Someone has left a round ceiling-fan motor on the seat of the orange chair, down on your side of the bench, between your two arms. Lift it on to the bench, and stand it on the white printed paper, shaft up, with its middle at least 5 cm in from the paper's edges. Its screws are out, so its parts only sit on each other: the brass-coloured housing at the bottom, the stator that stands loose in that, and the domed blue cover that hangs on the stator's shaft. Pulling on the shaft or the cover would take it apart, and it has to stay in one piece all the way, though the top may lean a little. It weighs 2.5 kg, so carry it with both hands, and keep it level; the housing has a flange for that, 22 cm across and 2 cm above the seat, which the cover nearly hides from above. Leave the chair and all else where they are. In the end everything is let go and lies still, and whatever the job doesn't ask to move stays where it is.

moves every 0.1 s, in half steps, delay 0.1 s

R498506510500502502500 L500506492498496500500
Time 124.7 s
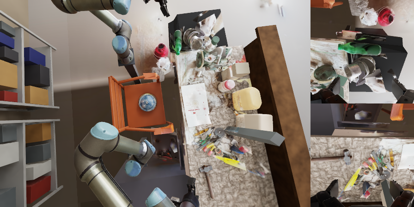C584 R560677154546589508485499599087 L519678422544589510483498598088

R496512520 L498512484498492500500
R487530546502508506500 L495530462494482502500
R483544564504512508500 L493544446492474504500
R474566594506518514500 L490566418486460506500
R468578607506522518500 L486578406484452506500
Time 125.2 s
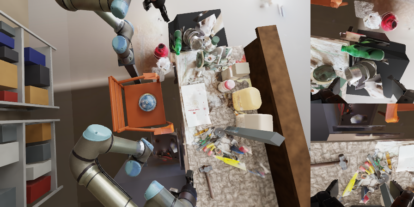C584 R558683163542590507491497600087 L519684414542590511470502595088

R462590621506526520500 L480590394482442506500
R462596621508528522500 L476594394482440506500
R460600621508528522500 L472600391480436506500
R460602619508528524500 L470602393478436506500
R458606617508530524500 L468606395478434506500
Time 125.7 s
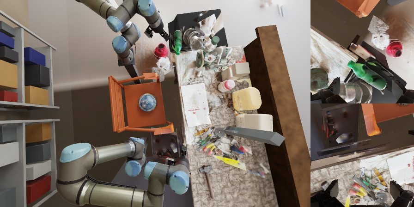C584 R549703190528596505512492599087 L514704390532594514431513571088

R458608615508530524500 L466606395478434508500
R456612611508530522500 L462610397478434508500
R456614609508530522500 L460612399478434508500
R454618605508530522500 L456616401480436508500
R452618605508528524500 L454618403480436508500
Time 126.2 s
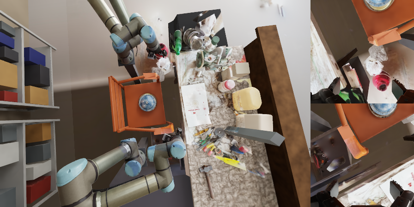C584 R539728215512599506537490593087 L506729367520597510404517524088

R452620599508526522500 L450622405480438508500
R452622597508526522500 L450624407480438506500
R452626591508526520500 L446626411482442506500
R450628589506526520500 L444626415482446506500
R450632581506524518500 L439628421484450506500
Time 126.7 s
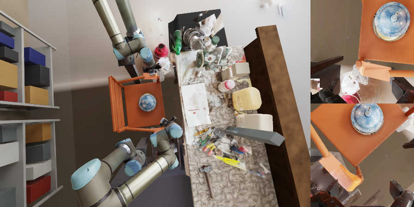C584 R529756238496599511557493582087 L495756346512599502404512474088

R453632577506522518500 L439630423486454506500
R453634569506518516500 L437634429488458504500
R453634565504516514500 L435636433488462504500
R451638557504514512500 L433636441490468504500
R453638551502512510500 L431636445492472504500
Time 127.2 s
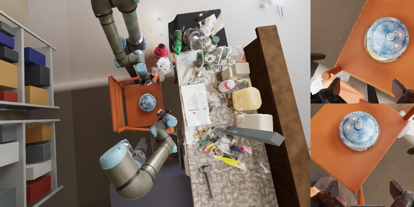C584 R518786254486598517569498572087 L481786328509599494418504442088

R453640541502510508500 L429638453494480502500
R455642537502506506500 L429640457496486502500
R457640527 L429638467498494500500
R460638519 L431636471
R468616509 L438616481
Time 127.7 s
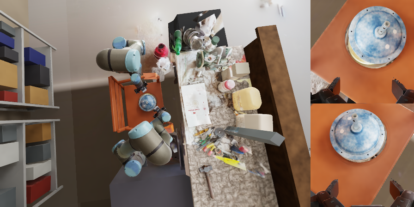C584 R509814262482597519573500568087 L466814318508599491426500432088

R474598504 L448600487
R484564500 L466564493
R488546500 L478546498
R496520500 L492518498
R498508502 L496510500
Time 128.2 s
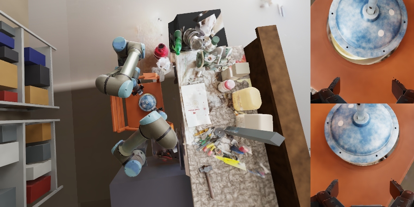C584 R503835263482597519573500568087 L455835316509599491426500432088

hold
hold
R502510502 L498510500
R502520504500502500500 L496520502
R494548508502506502500 L502546504500504500500
R484566512502508502500 L510566504500506500500
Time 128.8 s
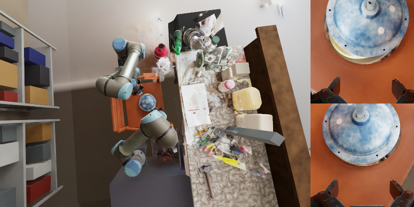C584 R503838264482596519574500568087 L455837316509599491426500433088

R476584512504512502500 L520584502496512498500
R474586510504512502500 L522586502494514494500
R474578506504514504500 L524576500490514492500
R476566508502514504500 L524566498488514490500
R480550508502512502500 L522550494486512490500
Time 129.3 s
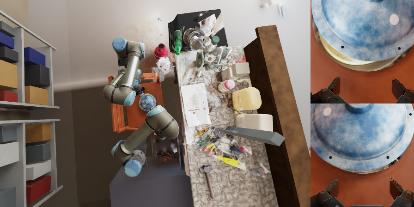C584 R498855266482596524580500560087 L459855316511598485420500440088

R480542508504512502500 L522544494486512490500
R484530506504508502500 L516530492486508490500
R486524506502508502500 L514524492486508492500
R494512504 L508512496492504494500
R496506502 L504506498
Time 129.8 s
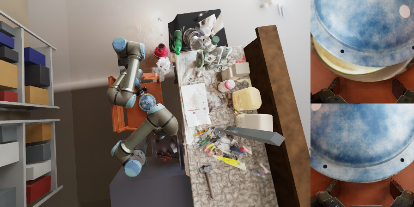C584 R494862267482595527584500554087 L463862314517595474416500446088

hold
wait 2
R498504502 L502500496
R494504506 L506502492
R492504508502500500500 L506502490498500500500
R494502506 L504502490
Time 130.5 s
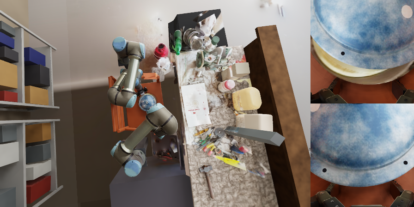C584 R494863268483595527584500554087 L464863313518595473416500446088

R496502504 L502500494
R498502504 L502502496
R498502504
R498502502 L500500494
R496502502 L502500496
